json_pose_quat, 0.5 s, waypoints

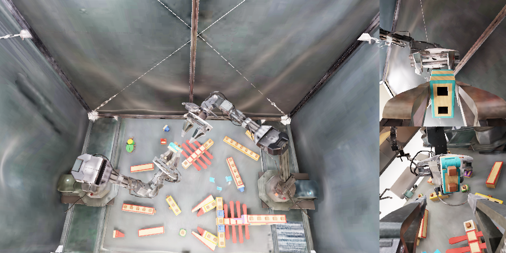R 181 17 281, -74 59 -32, 66 55 -50, 55. L 127 64 245, 79 -55 27, 60 65 -46, 31. Camera -220 17 1235, 43 -1 -90, 2 -100 2
{"right": {"position": [0.181, 0.017, 0.281], "rotation": [0.582, -0.471, -0.662, -0.033], "gripper": 0.055}, "left": {"position": [0.127, 0.064, 0.245], "rotation": [0.678, 0.033, 0.605, -0.417], "gripper": 0.031}}

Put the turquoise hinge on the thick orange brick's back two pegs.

{"right": {"position": [0.161, 0.036, 0.274], "rotation": [0.586, -0.465, -0.662, -0.046]}, "left": {"position": [0.108, 0.057, 0.217], "rotation": [0.662, 0.046, 0.588, -0.463], "gripper": 0.000}}
